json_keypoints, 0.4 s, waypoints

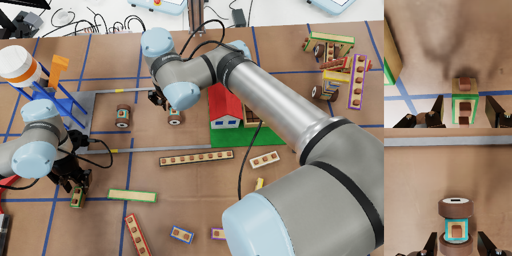R 612 86 75, 0 0 -100, 3 -100 0, 48. L 338 393 36, -45 3 -89, -8 -100 0, 51. Camera 192 -19 828, 41 5 -91, 0 -100 -5
{"right": {"points": [612.1, 85.5, 194.8, 611.0, 119.7, 74.9, 612.8, 51.9, 74.7]}, "left": {"points": [391.6, 388.7, 142.8, 334.7, 357.2, 35.8, 340.7, 428.3, 35.5]}}

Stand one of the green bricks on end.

{"right": {"points": [612.1, 85.4, 194.8, 611.0, 120.0, 74.9, 612.8, 51.6, 74.7]}, "left": {"points": [383.9, 389.3, 127.3, 327.1, 357.8, 20.3, 333.1, 428.9, 19.9]}}
